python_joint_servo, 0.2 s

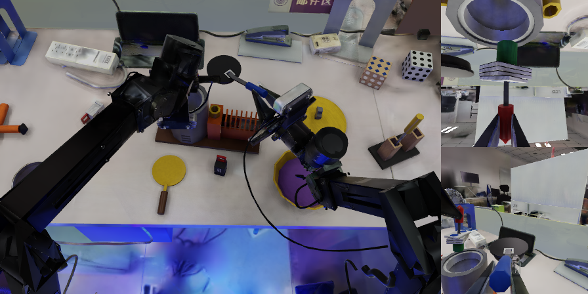R joints 21 108 46 72 -17 1, 455 -86 209, 78 60 16, 61 -79 1, 15. L joints -33 111 105 -36 -26 160, 493 79 237, 79 0 -62, 0 100 0, 15. Camera -11 8 840, 47 -2 -88, -2 -100 1
right.servo_j([0.369, 1.887, 0.805, 1.265, -0.305, 0.024])
right.gripper.move(0.015)
left.servo_j([-0.574, 1.930, 1.837, -0.620, -0.453, 2.791])
left.gripper.move(0.015)

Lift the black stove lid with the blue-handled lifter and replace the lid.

right.servo_j([0.360, 1.892, 0.808, 1.258, -0.308, 0.021])
right.gripper.move(0.000)
left.servo_j([-0.586, 1.945, 1.824, -0.600, -0.452, 2.795])
left.gripper.move(0.000)
